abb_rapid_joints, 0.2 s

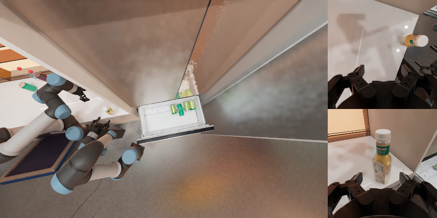R joints -108 -71 147 -202 -145 48, 190 110 409, 88 7 -47, 7 -100 0, 85. L joints -205 -117 117 -90 -90 18, 326 250 571, -1 1 -100, -67 -74 0, 85. Camera 273 -430 1492, 18 6 -98, 35 -94 1
T_ROB_R: MoveAbsJ [-108.4,-70.9,146.6,-201.7,-144.7,48.5], vmax, fine, tool0;
T_ROB_R: g_MoveTo 84.9;
T_ROB_L: MoveAbsJ [-204.5,-116.6,117.1,-89.5,-89.9,17.9], vmax, fine, tool0;
T_ROB_L: g_MoveTo 84.9;

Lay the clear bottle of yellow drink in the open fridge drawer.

T_ROB_R: MoveAbsJ [-111.4,-67.5,145.5,-205.0,-144.0,47.0], vmax, fine, tool0;
